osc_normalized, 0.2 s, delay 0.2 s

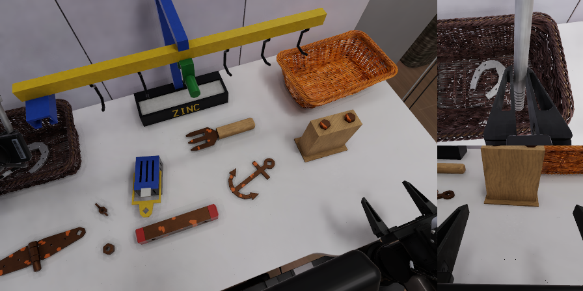R 127 -330 110, 100 0 -7, 0 -100 1, 97. L 474 339 190, 82 -8 -57, -12 -99 -4, 11. Camera 89 50 655, 43 -16 -89, -34 -94 0

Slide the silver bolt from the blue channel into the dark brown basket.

[0.000, 0.000, 0.000, 0.000, 0.000, 0.000, -1.00, -0.022, 0.078, -0.081, -0.039, 0.162, 0.001, 1.00]
